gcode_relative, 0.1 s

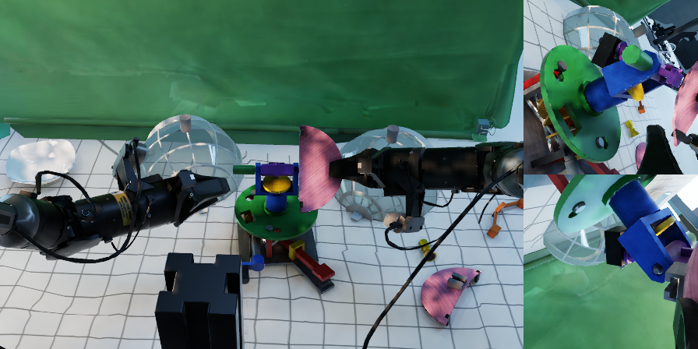R 431 -109 177, 35 87 -35, -64 49 59, 3. L 385 72 169, 61 -76 -21, -28 -46 84, 32. Camera -228 -36 718, 76 5 -64, 6 -100 0

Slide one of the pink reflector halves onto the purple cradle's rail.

T1 G91 G1 X-0.6 Y2.6 Z0.2 A0.0 B-0.1 C0.2 S0.0
T2 G91 G1 X0.0 Y0.0 Z0.0 A0.0 B0.0 C0.0 S32.4
